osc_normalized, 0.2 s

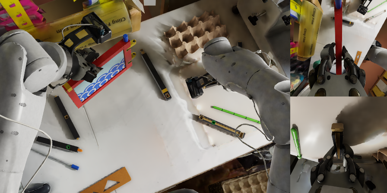R 459 -403 13, -2 -26 -97, 100 -9 1, 19. L 543 -3 316, 17 -47 -87, -95 -32 -1, 19. Camera 200 2 1063, 28 -12 -95, -39 -92 0

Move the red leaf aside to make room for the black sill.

[0.000, 0.000, 0.000, 0.000, 0.000, 0.000, 0.94, 0.062, 0.011, -0.021, -0.006, 0.010, 0.032, 0.92]
